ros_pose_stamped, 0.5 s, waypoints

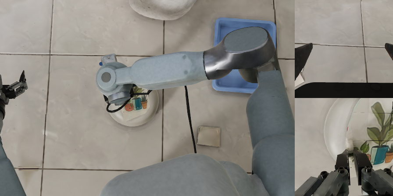R 367 22 112, 0 1 -100, -4 -100 -1, 9. L 536 331 214, 78 -22 -59, -26 -96 1, 101. Camera 96 12 1440, 19 -6 -98, -29 -96 0
right_pose: {position: {x: 0.3670, y: 0.0220, z: 0.1115}, orientation: {x: -1.000, y: 0.022, z: -0.002, w: 0.003}}
right_gripper: {position: 0.0085}
left_pose: {position: {x: 0.5362, y: 0.3307, z: 0.2143}, orientation: {x: 0.883, y: -0.117, z: 0.451, w: 0.064}}
left_gripper: {position: 0.1014}

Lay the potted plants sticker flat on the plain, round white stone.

right_pose: {position: {x: 0.3654, y: 0.0327, z: 0.0955}, orientation: {x: -1.000, y: 0.022, z: -0.002, w: 0.002}}
right_gripper: {position: 0.0000}
